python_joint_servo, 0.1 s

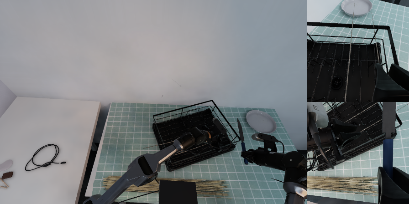R joints -31 64 -55 28 71 -33, 238 -342 232, 46 22 -86, -4 -96 -27, 15. L joints -54 143 -144 -10 45 15, 349 -265 156, 30 -70 -65, -92 -39 0, 16. Camera -50 53 925, 63 4 -77, 6 -100 0
right.servo_j([-0.540, 1.119, -0.957, 0.490, 1.244, -0.576])
right.gripper.move(0.015)
left.servo_j([-0.942, 2.500, -2.509, -0.182, 0.787, 0.268])
left.gripper.move(0.016)

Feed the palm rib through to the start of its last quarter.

right.gripper.move(0.000)
left.servo_j([-0.935, 2.543, -2.513, -0.200, 0.742, 0.290])
